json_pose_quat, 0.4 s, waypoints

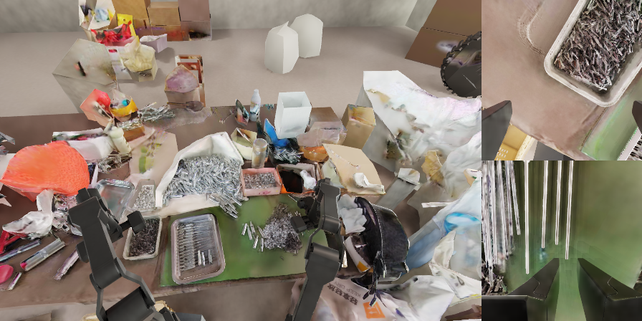R 397 -290 30, -2 1 -100, 39 -92 -1, 12. L 221 381 162, 11 11 -99, 69 -73 0, 85. Camera -49 -26 879, 68 5 -73, 8 -100 1
{"right": {"position": [0.397, -0.290, 0.030], "rotation": [0.005, -0.980, -0.197, 0.009], "gripper": 0.012}, "left": {"position": [0.221, 0.381, 0.162], "rotation": [0.029, -0.927, -0.368, -0.071], "gripper": 0.085}}

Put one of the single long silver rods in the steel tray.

{"right": {"position": [0.396, -0.289, 0.010], "rotation": [0.005, -0.980, -0.197, 0.010], "gripper": 0.013}, "left": {"gripper": 0.086}}
